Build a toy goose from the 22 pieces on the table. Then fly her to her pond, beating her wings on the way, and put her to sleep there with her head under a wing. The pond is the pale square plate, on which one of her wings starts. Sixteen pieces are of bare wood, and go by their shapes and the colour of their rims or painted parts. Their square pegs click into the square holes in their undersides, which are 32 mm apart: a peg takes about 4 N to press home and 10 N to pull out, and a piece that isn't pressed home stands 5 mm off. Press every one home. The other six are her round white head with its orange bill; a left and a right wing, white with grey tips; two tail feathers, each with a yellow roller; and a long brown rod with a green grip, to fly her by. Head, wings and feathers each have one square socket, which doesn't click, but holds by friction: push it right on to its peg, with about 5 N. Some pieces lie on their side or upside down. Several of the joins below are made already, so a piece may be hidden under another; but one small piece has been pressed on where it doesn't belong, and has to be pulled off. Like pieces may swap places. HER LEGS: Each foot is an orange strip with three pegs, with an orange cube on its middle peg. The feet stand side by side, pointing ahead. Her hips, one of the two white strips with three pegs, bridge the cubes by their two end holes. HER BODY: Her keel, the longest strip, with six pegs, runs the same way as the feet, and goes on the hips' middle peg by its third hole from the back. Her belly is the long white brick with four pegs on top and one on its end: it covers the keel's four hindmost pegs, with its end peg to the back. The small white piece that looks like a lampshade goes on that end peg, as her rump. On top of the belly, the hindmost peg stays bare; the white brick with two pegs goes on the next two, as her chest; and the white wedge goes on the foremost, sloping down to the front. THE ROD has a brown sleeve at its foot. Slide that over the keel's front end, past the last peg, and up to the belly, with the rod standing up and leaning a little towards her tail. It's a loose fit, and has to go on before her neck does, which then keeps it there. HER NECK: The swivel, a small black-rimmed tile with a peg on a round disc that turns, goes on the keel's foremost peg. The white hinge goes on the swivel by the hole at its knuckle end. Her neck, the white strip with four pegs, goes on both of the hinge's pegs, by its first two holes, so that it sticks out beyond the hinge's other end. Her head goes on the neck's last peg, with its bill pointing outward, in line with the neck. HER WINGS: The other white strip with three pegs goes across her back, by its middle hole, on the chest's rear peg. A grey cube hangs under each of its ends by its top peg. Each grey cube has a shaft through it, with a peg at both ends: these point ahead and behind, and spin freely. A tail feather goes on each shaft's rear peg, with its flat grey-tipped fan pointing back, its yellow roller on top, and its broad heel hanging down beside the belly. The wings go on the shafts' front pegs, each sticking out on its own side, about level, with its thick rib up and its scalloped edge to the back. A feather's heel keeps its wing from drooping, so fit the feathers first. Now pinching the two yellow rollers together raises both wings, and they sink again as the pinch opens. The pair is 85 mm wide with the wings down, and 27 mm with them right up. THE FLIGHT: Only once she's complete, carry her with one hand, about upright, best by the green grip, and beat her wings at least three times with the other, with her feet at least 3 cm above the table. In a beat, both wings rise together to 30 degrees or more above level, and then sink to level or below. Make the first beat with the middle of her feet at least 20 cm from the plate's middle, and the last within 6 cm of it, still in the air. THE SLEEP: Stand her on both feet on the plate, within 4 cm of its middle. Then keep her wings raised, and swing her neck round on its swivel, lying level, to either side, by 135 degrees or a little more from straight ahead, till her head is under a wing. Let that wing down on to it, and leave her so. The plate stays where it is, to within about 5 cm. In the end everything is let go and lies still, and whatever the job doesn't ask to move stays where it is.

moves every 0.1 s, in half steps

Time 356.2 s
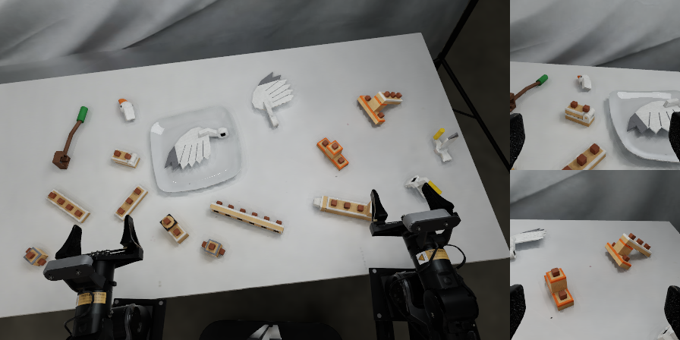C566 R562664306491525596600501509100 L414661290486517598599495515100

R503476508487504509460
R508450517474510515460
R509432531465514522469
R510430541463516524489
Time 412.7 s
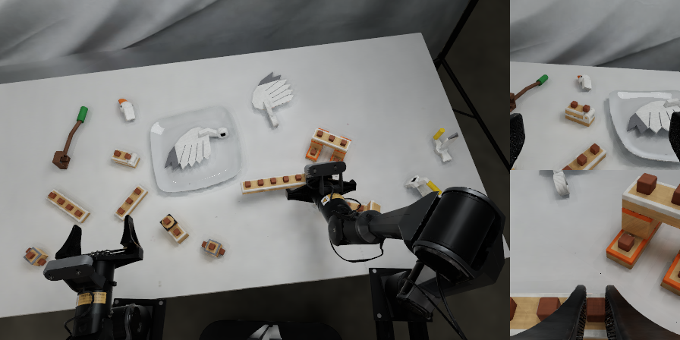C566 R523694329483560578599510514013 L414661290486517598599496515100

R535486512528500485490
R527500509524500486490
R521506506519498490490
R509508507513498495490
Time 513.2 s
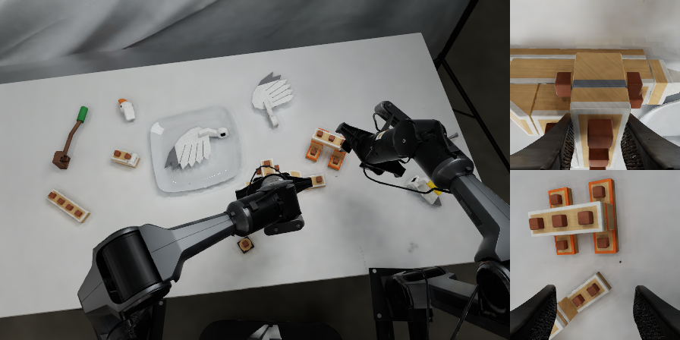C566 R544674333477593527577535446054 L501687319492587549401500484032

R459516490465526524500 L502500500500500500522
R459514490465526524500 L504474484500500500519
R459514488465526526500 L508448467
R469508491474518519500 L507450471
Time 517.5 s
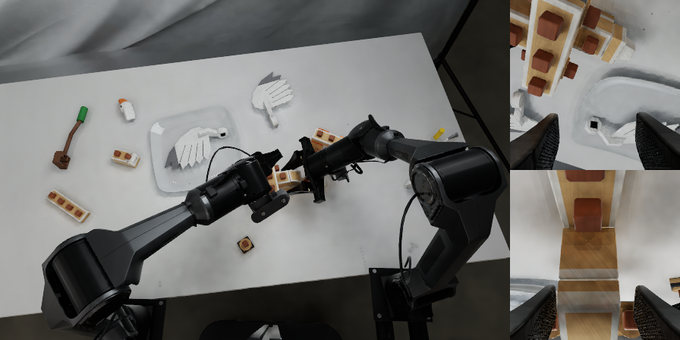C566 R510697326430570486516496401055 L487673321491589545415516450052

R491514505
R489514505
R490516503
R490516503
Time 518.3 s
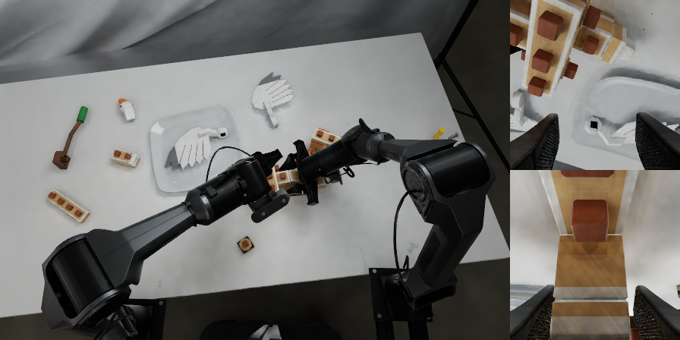C566 R507700326429570486516496401055 L487673321491589545415516450052

R504504504
R504504504502500498460
R504502504502500498460
R502502504502500498460
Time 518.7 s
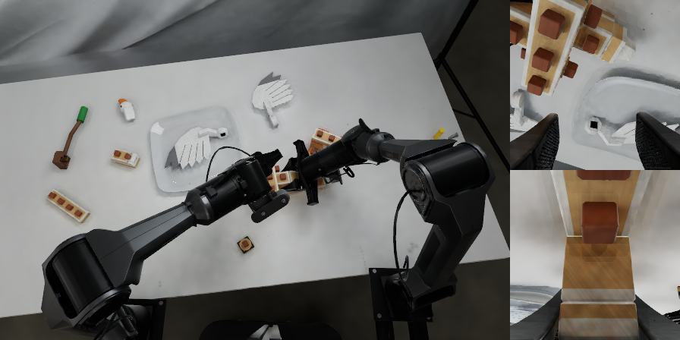C566 R507700326430570486516497401031 L487673321491589545415516450052

R502502502502500500469
R502502502502500500469
R502502502502500500469
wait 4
R500480502 L481496508499488494500
R500458500 L462494514499474488500
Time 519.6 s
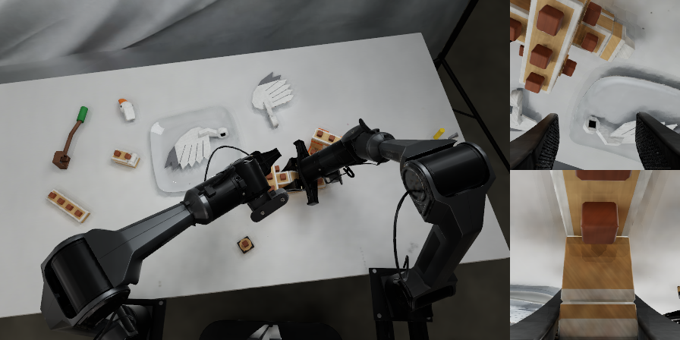C566 R507700326430570486516496401031 L485673322490589544417517447052

R502436496512490499490 L448490519500464484500
R503418494524482501490 L444490518502462482500
R501418490534472502490 L446490516502462482500
R501424488538468502490 L446492516500462480500
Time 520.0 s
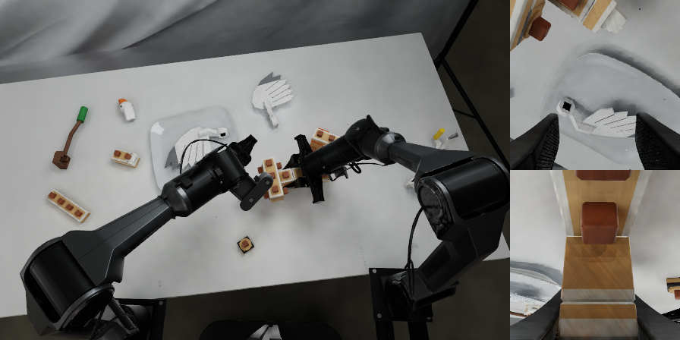C566 R509691325433573489523507403031 L475671325489590543432525431052

R501430486540464500490 L446492514500460480500
R503434486540464500490 L446492512500460480500
R506436485540464498490 L449492511502460482500
R508436485542466499490 L449492511502460482500
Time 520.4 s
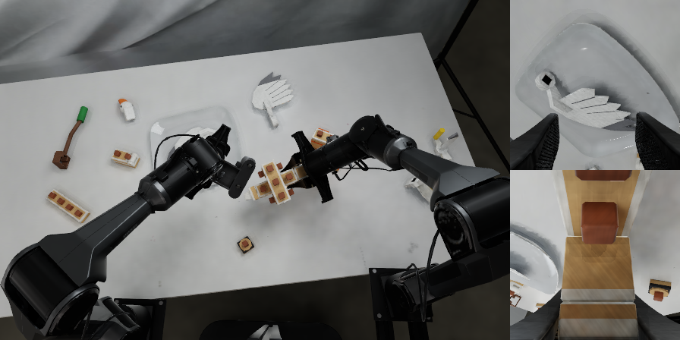C566 R509683323436576493541526412031 L466670327489591541452531418052

R508438485542466499490 L449492509502460482500
R510442485543466497490 L449492507502462480500
R512450485541466494490 L468494503501474486500
R514456483539466492490 L486498502503488492500
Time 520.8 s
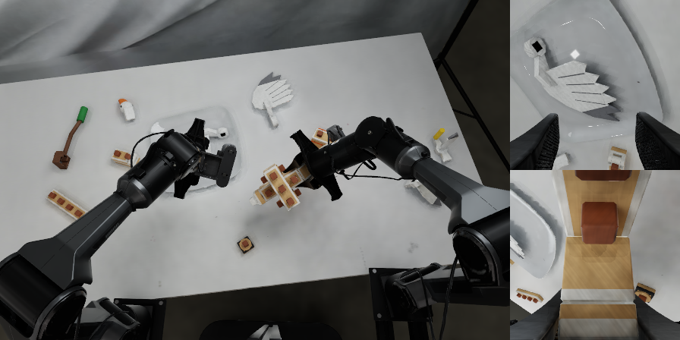C566 R511675321439579499556542428031 L458669329489591540472535411052

R516460486539464492490
R515464488537464490490
R515466490537464490490
R515468494537464488490
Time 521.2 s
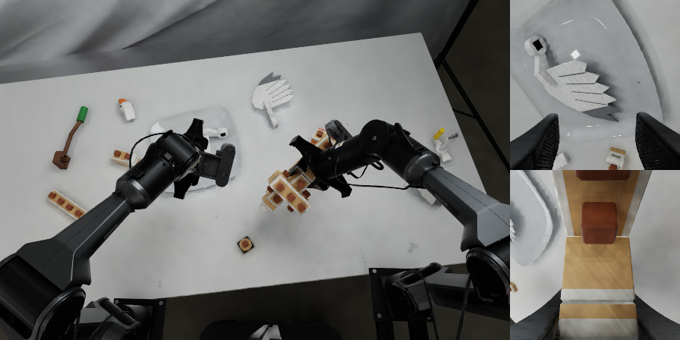C566 R513672319444583503570549449031 L457669329489591540473536411052

R517470496537462488490
R518472498538462486490
R518472500538462486490
R518472502538464484490
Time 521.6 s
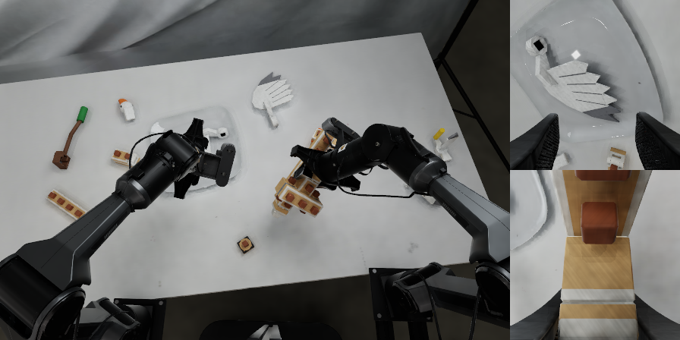C566 R516670317450587506583549473031 L458669329490591540473536411052

R517472506538464484490
R517472508538464484490
R519472510536462484490
R519472512536462484490
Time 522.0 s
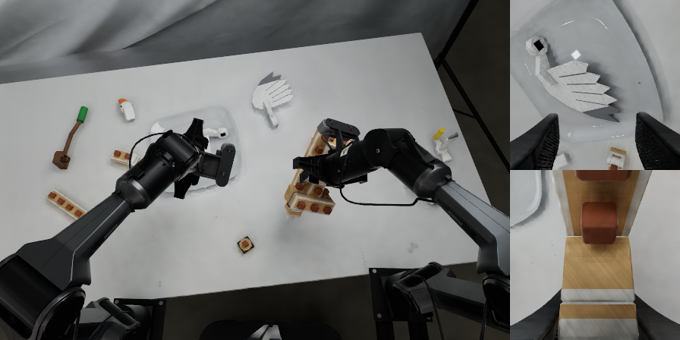C566 R519670316458590511590543498031 L458669329490591540473536411052

R519470514536462482490
R516470516536462482490
R518470518536462482490
R518470520534462482490
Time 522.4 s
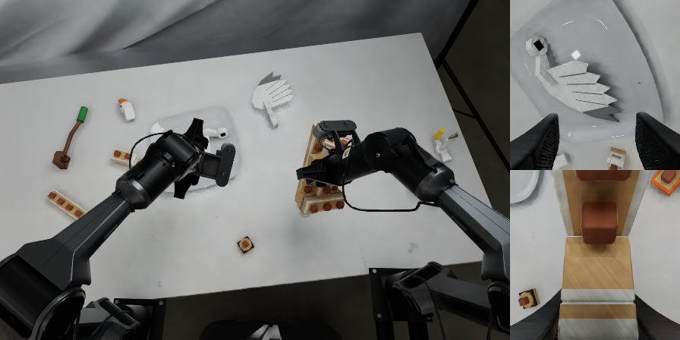C566 R522669316465592516592531523031 L458669329490591540473536411052

R518470522534462480490
R518468524534462480490
R516468524532464479490
R516466524530468481490
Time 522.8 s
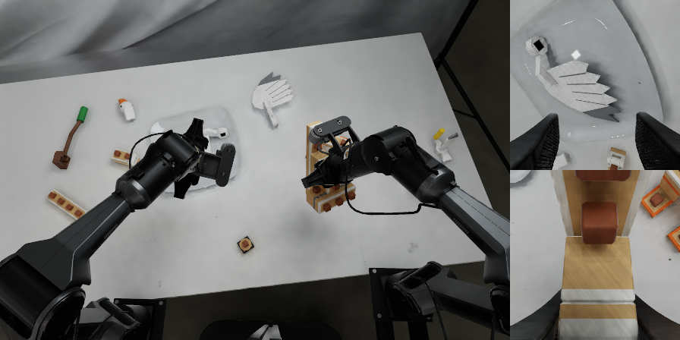C566 R524669317473594521588515545031 L458669329490591540473537411052

R512468521526474487490
R512468521526476487490
R510468521526474487490
R510466521526474487490
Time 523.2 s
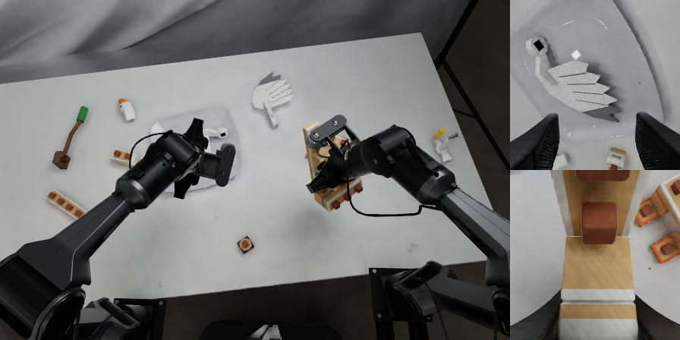C566 R527669318478594525581504558031 L458669329490591540473537411052

R506468521521482492490
R500468518516492498490
R497470514512496501490
R495470513512498503490
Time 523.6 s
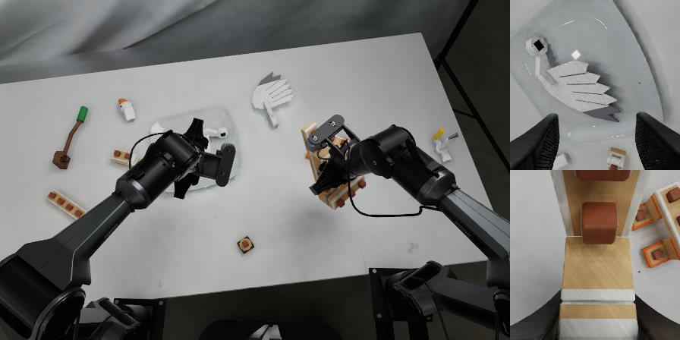C566 R527668319479594527578499563031 L458669329490591540473537411052

R497470514512500503490
R497472514510500503490
R497476512508500503490
R497486508
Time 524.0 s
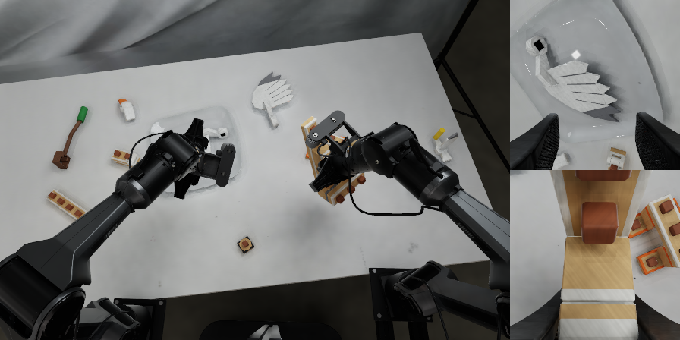C566 R527665320478593530578498563031 L458669329490591540473537411052

R500494502
hold
R507496507507488491490
R513494511514478481490
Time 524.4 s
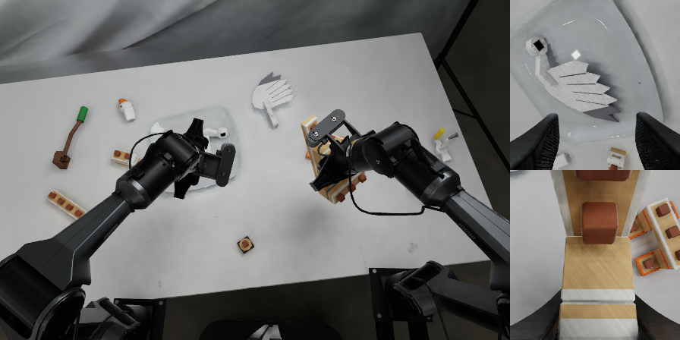C566 R527665321479592532576495565031 L458669329490591540473537411052

R516492516519468476490
R518492518521464472490
R518490518521464470490
R518488520519464470490
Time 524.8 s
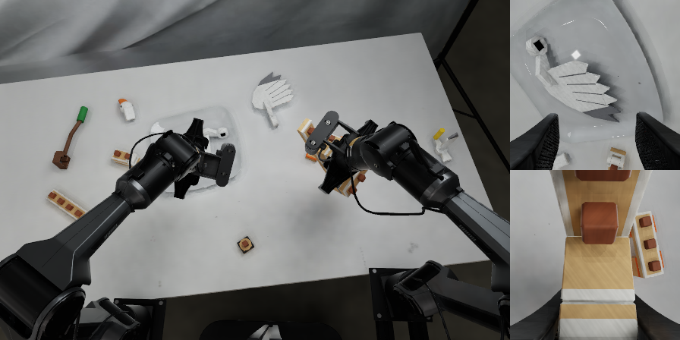C566 R530664323486591539561477576031 L458669329490591540473537411052

R516488522519464470490
R516490522518462468490
R516492522518464468490
R516492524516464465490
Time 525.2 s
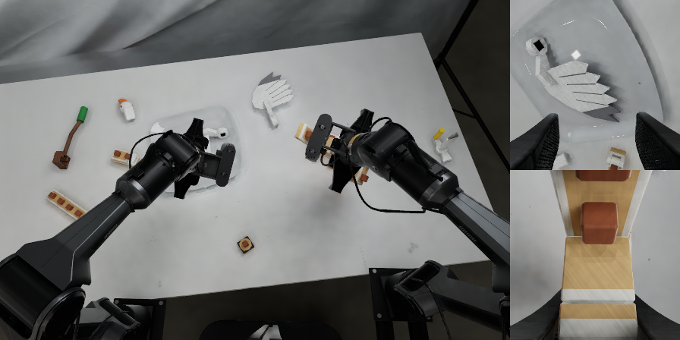C566 R533662326492589546539460583031 L458669329490591540473537411052

R516494524516464465490
R514494524514464465490
R512496523512464463490
R509496525512464463490
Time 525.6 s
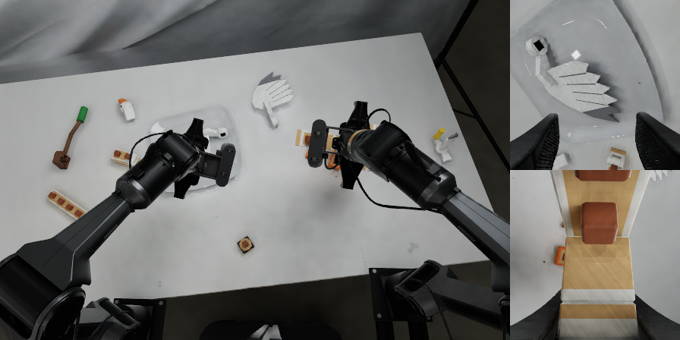C566 R536660329498585552515448584031 L458669329490591540473537411052

R509498527512466461490
R509500527510466461490
R509500527508466461490
R507502527508466459490
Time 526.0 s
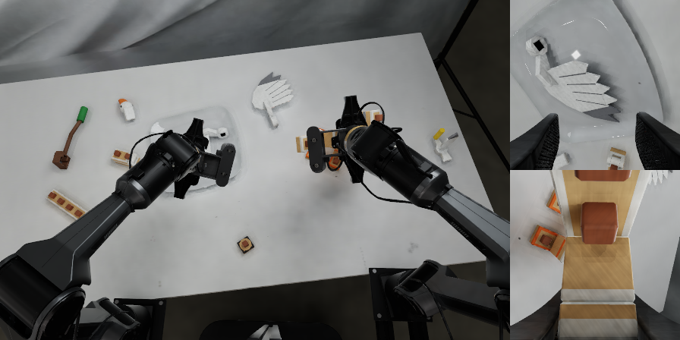C566 R538660332504581558488443581031 L458669329490591540473537411052

R505504527506466458490
R505506527506468458490
R505508527504468458490
R503512526503468456490
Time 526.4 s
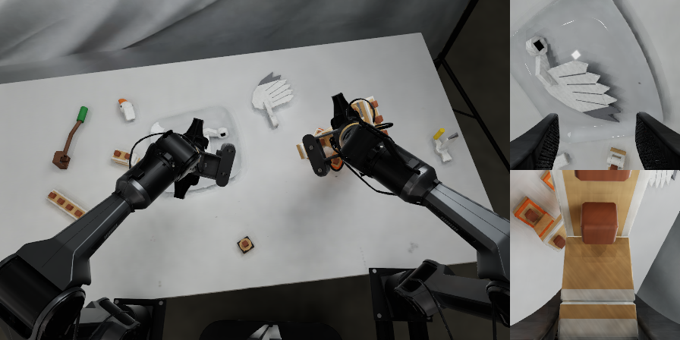C566 R539660336510578562463445575031 L458669329490591540473537411052

R501518526501468456490
R499522526499468456490
R499530524497470455490
R499536524495470455490
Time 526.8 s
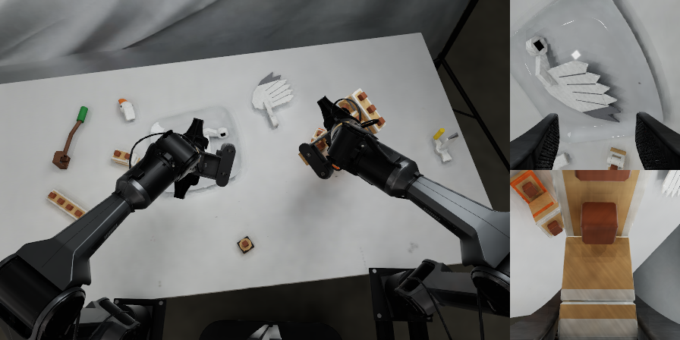C566 R540663340516575564439456566031 L458669329490591540473537411052

R498540522493470455490
R498544522493470453490
R498544520491470453490
R498544520491470455490
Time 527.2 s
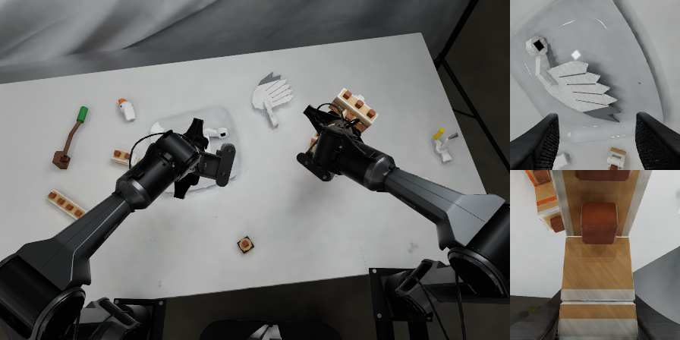C566 R539669343522573564421475556031 L458669329490591540473537411052

R498544518491470455490
R498542518491470457490
R499532514493478467490
R503528512496486479490
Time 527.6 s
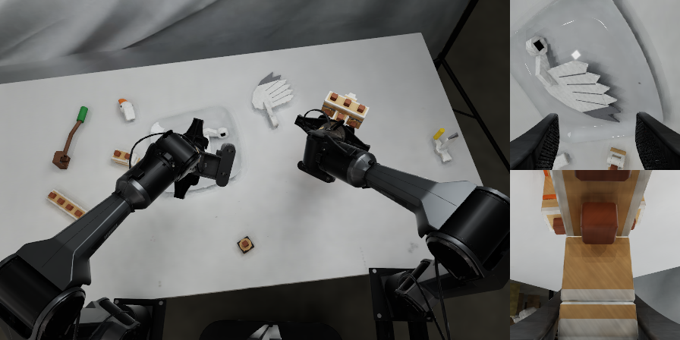C566 R539674346527571565411492546031 L458669329490591540473537411052

R507526513497494488490
R509526513497496492490
R511528509497498492490
R513528509499498494490
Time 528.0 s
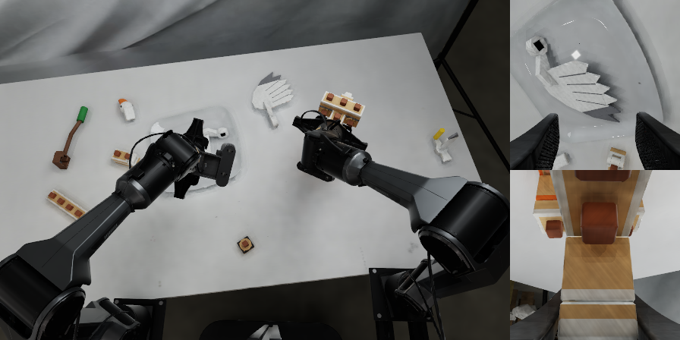C566 R538676347526571565410494543031 L458669329490591540473537411052

R515528510499498492490
R515528510497500492490
R515524506497500494490
R514520501497500494490
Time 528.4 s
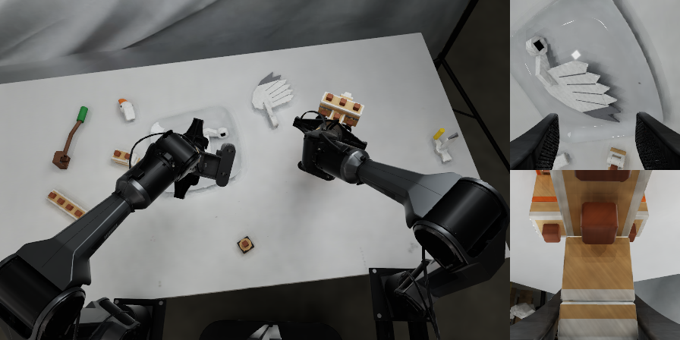C566 R539678349526571566409495542031 L458669329490591540473537411052

R512514501
R512514499499500494490
R514514498497502494490
R514516498497502494490
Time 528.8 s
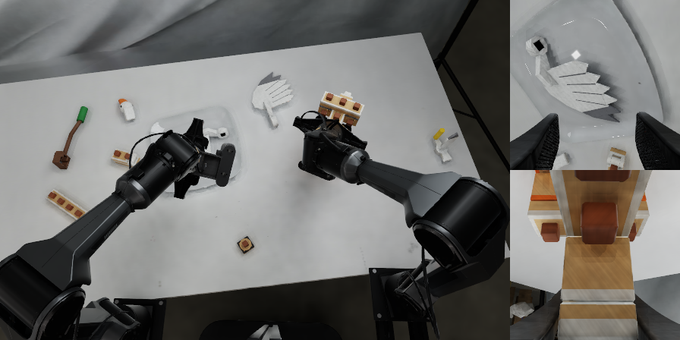C566 R539679349527571566409495542031 L458669329490591540473537411052

R512512497
R508508499
R504502498
hold
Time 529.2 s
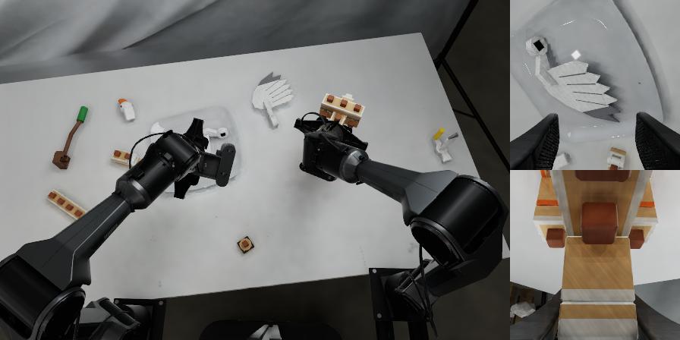C566 R540680349528571565409497542031 L458669329490591540473537411052

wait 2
R502502500496502502490
R500504502491502505490
R500506502491502505490
R496504504493500505490
R494504503
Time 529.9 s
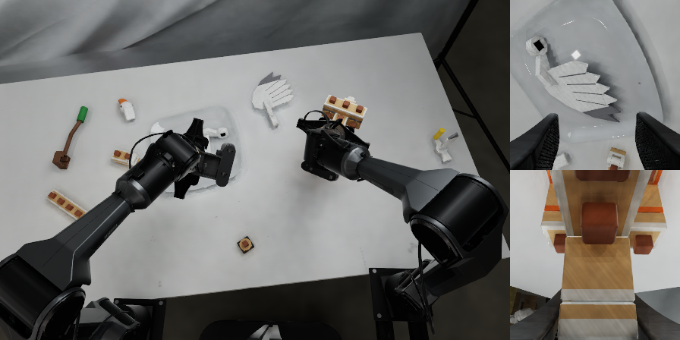C566 R541681349529574561410499544031 L458669329490591540473537411052

R493504505
R491504505
R492504503
R490504503
R490504503
R490504503
R490504503
R492504503
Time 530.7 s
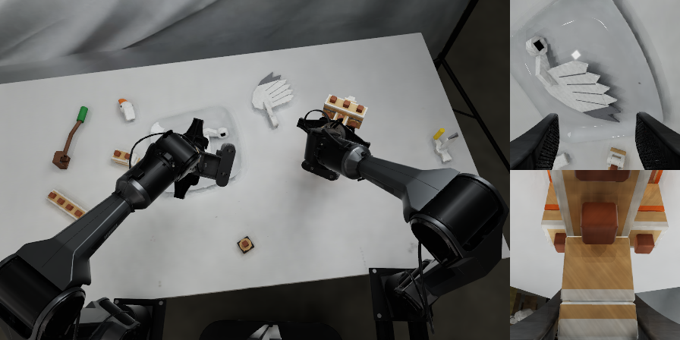C566 R542681349528574561410498544031 L458669329490591540473537411052

R494502501
R494502501
R496502500
hold
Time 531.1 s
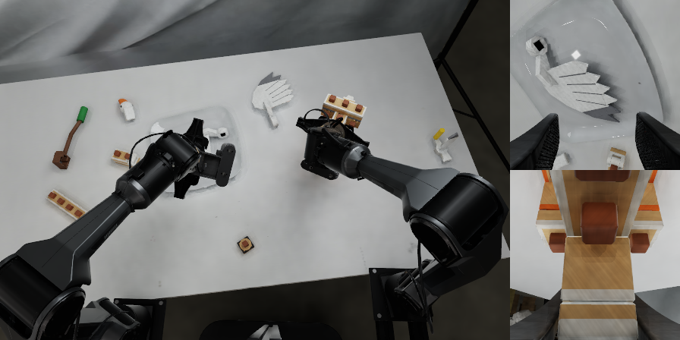C566 R541681349527574562410497543031 L458669329490591540473537411052

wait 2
R496502498
R492504497502500500490
R492504497
R494504499
R496504498
R496504498
